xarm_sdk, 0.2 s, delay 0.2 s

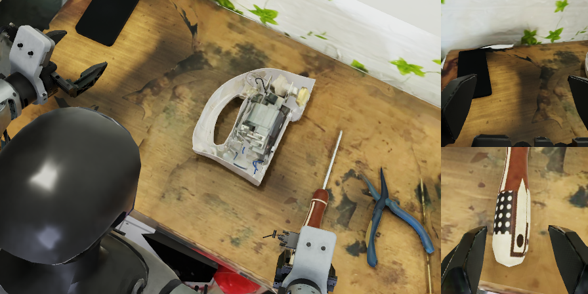R 187 -218 36, 62 12 -78, 20 -98 0, 51. L 289 223 158, 93 -22 -30, -23 -97 2, 82. Camera -34 -184 962, 33 17 -93, 46 -89 0
right.set_servo_cartesian([187.4, -217.7, 36.1, -179.9, -39.2, 11.2])
right.set_gripper_position(532)
left.set_servo_cartesian([288.5, 222.6, 158.1, 175.5, -72.7, -8.9])
left.set_gripper_position(850)

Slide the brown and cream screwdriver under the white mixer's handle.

right.set_servo_cartesian([192.2, -214.7, 15.5, -179.0, -39.3, 10.3])
right.set_gripper_position(528)
